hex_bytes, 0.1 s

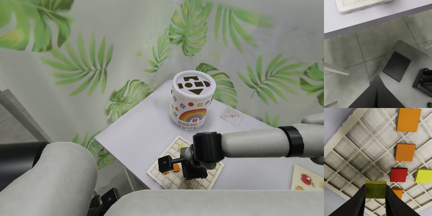R 98 565 228, -1 100 0, -11 0 99, 25. L -130 594 119, 60 71 37, 53 0 -85, 0. Base. Camera 619, 0 72 69, 100 0 0

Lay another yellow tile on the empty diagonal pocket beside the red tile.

7DB8038338027E7812C4B800800800800800800FFF800800800
